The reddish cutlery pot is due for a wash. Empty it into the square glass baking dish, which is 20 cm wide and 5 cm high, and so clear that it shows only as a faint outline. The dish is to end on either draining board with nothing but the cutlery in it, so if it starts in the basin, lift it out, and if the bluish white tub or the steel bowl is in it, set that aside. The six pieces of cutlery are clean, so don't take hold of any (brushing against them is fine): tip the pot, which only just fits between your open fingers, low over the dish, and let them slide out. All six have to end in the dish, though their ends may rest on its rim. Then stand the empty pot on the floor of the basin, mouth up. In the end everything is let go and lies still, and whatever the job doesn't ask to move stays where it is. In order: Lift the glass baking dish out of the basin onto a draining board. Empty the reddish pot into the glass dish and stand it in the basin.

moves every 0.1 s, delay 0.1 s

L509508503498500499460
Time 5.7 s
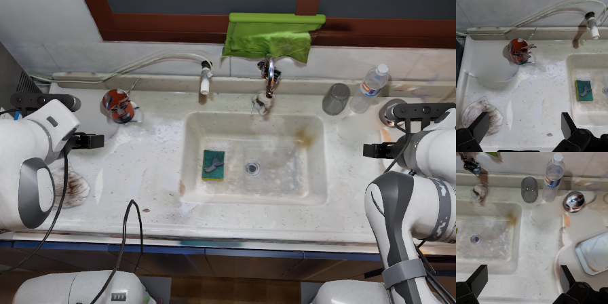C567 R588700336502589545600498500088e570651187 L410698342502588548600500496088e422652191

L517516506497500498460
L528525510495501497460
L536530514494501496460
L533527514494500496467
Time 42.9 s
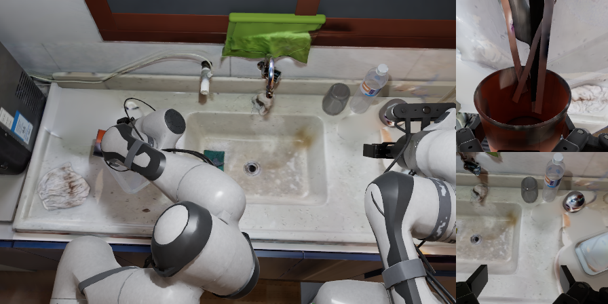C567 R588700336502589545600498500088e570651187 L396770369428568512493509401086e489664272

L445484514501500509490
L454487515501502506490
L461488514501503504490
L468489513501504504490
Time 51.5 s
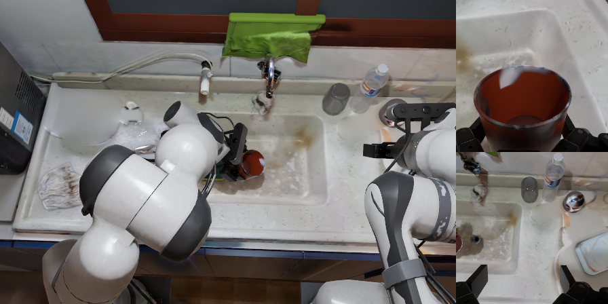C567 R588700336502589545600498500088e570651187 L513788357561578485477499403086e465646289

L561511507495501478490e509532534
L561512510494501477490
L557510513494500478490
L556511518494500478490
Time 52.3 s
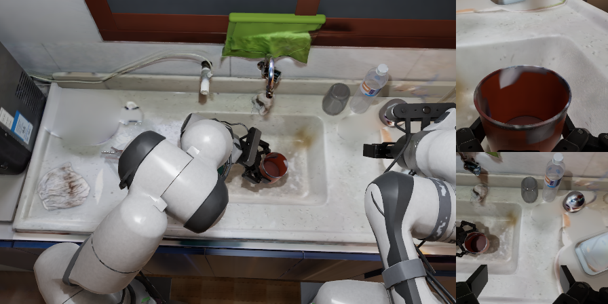C567 R588700336502589545600498500088e570651187 L535801360580556478474500404086e472667304

L544504520495500481490
L539503519495500482490
L535500517495499484490
L533497515495499485490
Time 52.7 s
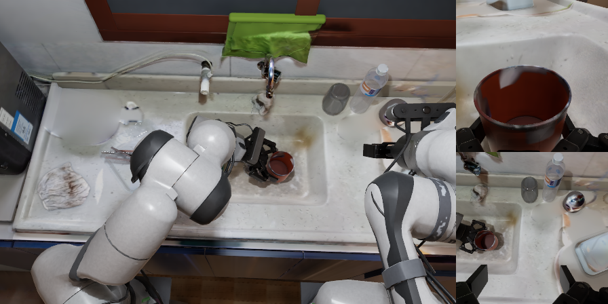C567 R588700336502589545600498500088e570651187 L543809364585547476472501404086e473679311

L530493512496499486490
L527490510496499487490
L524489509496498488490
L522490508496498489490
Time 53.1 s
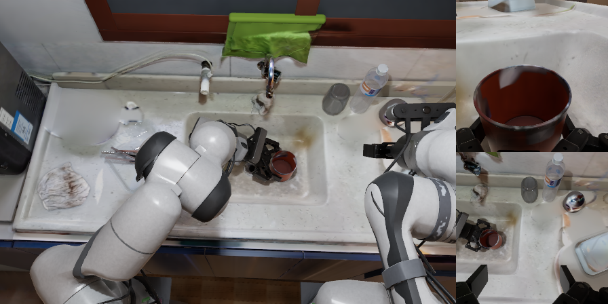C567 R588700336502589545600498500088e570651187 L546812366587543474471501404086e472686314

L520492507496498490490
L519494505496498491490
L518497505496497491490
L517497504497497492490
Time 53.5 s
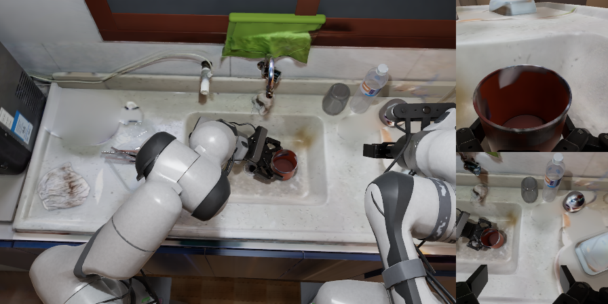C567 R588700336502589545600498500088e570651187 L547812367588540474471502404086e472688315

L516497503497497493490
L515497503497498494490
L515497503497498494490
L515497502497498494490
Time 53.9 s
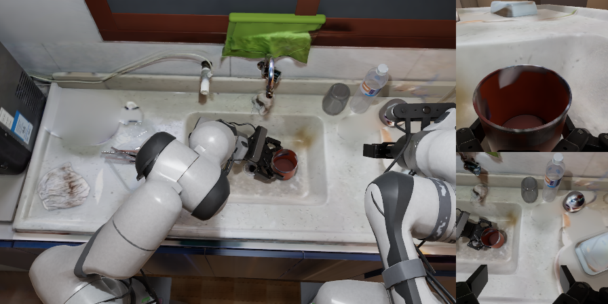C567 R588700336502589545600498500088e570651187 L548812367588539474471501404086e472689315

L514497502497498494490
L512497502497498495490
L509497502498498496490
L506497501499499497490
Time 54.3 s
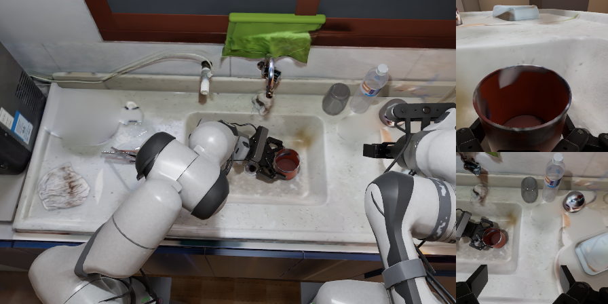C567 R588700336502589545600498500088e570651187 L550812368590536474472501404086e471691316

L504498501
L503498500
L501498500
hold
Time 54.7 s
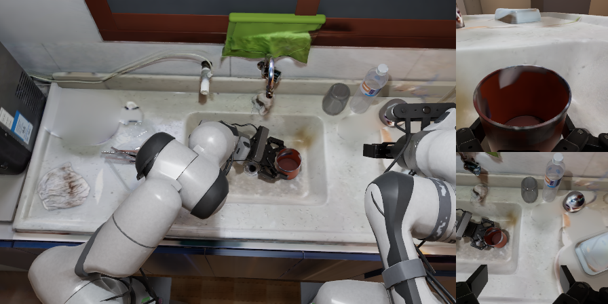C567 R588700336502589545600498500088e570651187 L551812368591534475473501404086e471692316

hold
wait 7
L500498500500500500514
hold
hold
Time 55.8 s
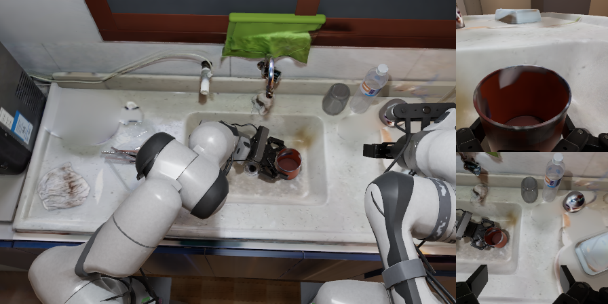C567 R588700336502589545600498500088e570651187 L552812368591533475473501404087e471692316

hold
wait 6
L492499501
L486498503
L476494506
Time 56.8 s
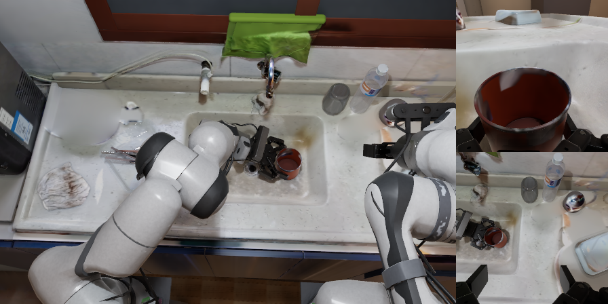C567 R588700336502589545600498500088e570651187 L551812369591533475473501404089e471692317

L467490507
L460481508
L456473508
L455461504
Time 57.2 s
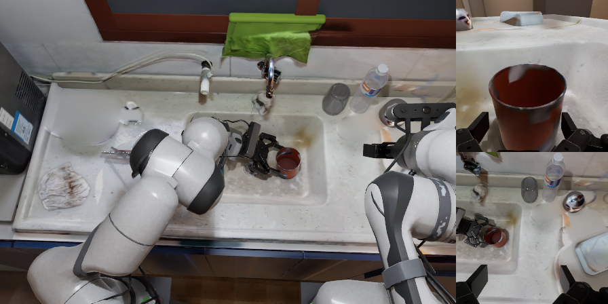C567 R588700336502589545600498500088e570651187 L543809372591533476474501403089e468689318

L455452501500502502500
L455444496500502504500
L456438492500502505500
L456434489500502506500
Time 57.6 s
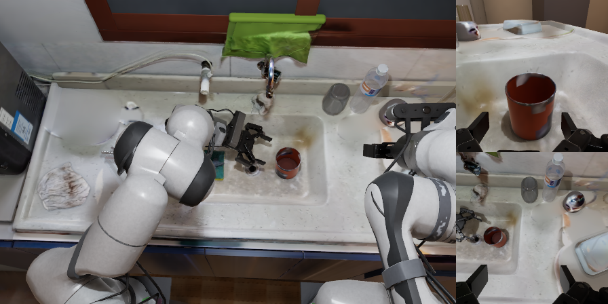C567 R588700336502589545600498500088e570651187 L530797375591534475473502404089e463678318

L456433487499502506500
L456433486499502507500
L456434486499501507500
L458436486498501507500e470443469
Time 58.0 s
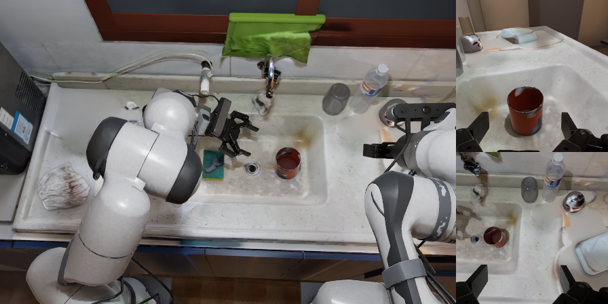C567 R588700336502589545600498500088e570651187 L517778375588539474471503404089e457662312

L459438486498501506500e468448468
L466447488498501505500
L470456491499500505500
L481473493498500504500
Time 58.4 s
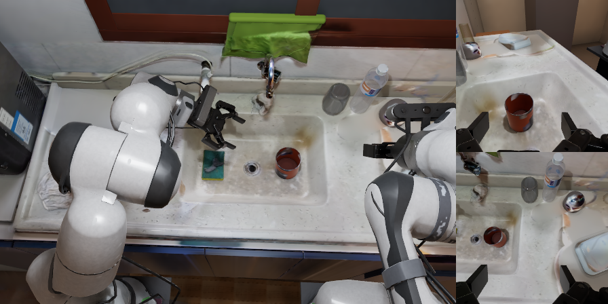C567 R588700336502589545600498500088e570651187 L505760373586543473469502405089e449648305

L490487494498500503500
L496497496498500503500
L498502497498500503500
L499503498498500503500
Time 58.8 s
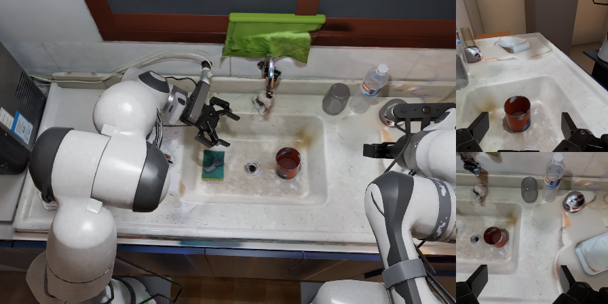C567 R588700336502589545600498500088e570651187 L502754372586543473470502405089e446643301

L499502499498500503500
L500501500499500503500
hold
L500500502
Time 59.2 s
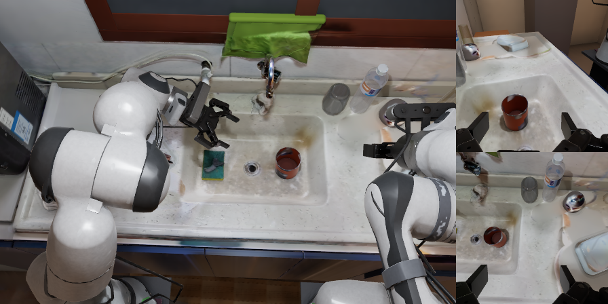C567 R588700336502589545600498500088e570651187 L502755371586544472469500405089e446643301

L500500503
L499500503
L499500502
hold
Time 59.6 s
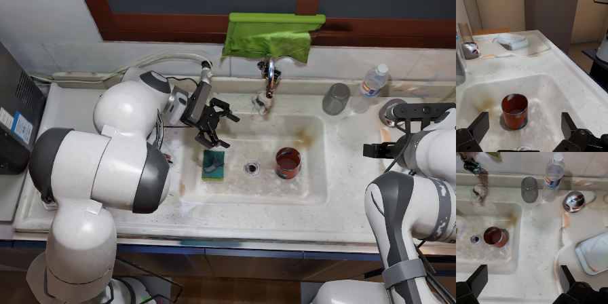C567 R588700336502589545600498500088e570651187 L502755371585545472470499405089e446643301

hold
hold
hold
hold
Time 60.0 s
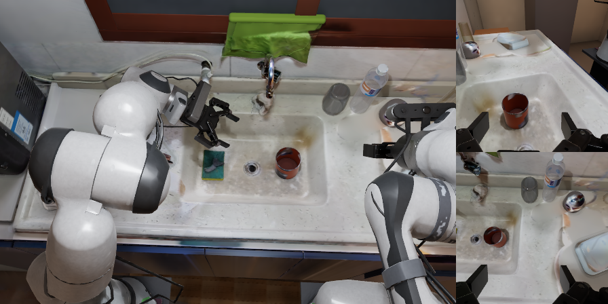C567 R588700336502589545600498500088e570651187 L502755371585545473470499405089e446643300

hold
hold
hold
hold
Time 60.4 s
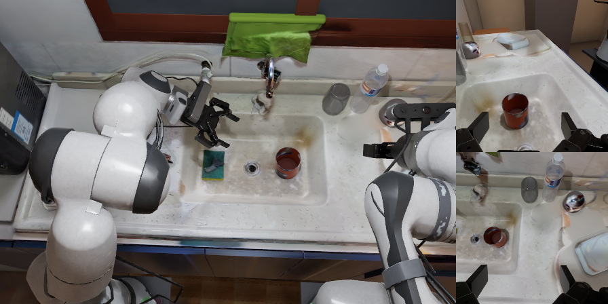C567 R588700336502589545600498500088e570651187 L502755371585545473470499405089e446643300

hold
hold
hold
hold
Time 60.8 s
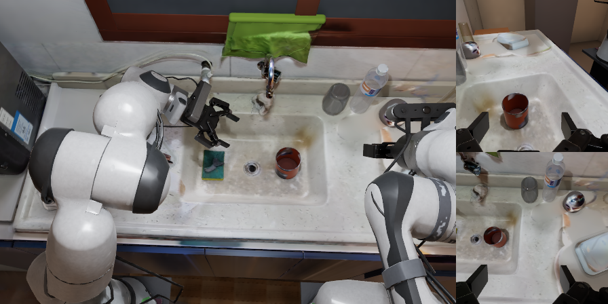C567 R588700336502589545600498500088e570651187 L502755371585545473470499405089e446643300

done
